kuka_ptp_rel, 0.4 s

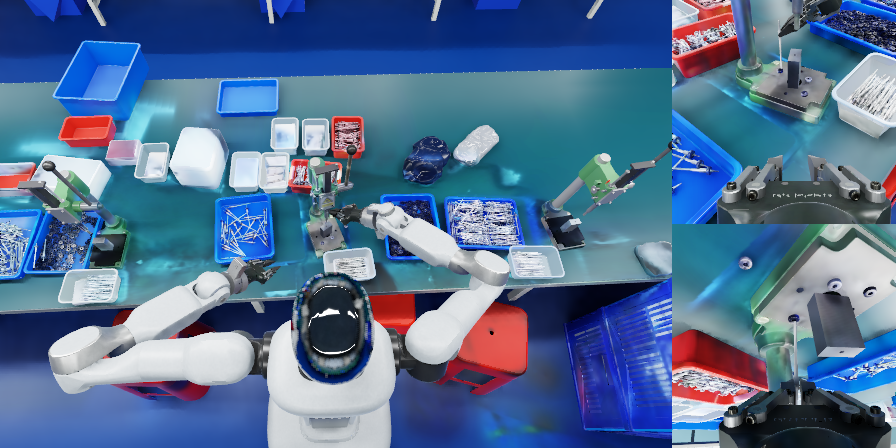R joints -7 48 -53 88 -113 21 11, 591 -12 124, 43 70 -57, -80 59 11, 6. L joints -41 5 117 -129 -63 15 1, 370 186 137, 53 -53 -67, -71 -71 0, 27. Camera -143 11 1407, 47 -3 -88, -3 -100 2

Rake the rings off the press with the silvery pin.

R: PTP_REL {A1 -0.36, A2 0.53, A3 -0.27, A4 -0.83, A5 -0.34, A6 -0.61, A7 0.12}
R: GRIP(0.0)
L: GRIP(28.1)
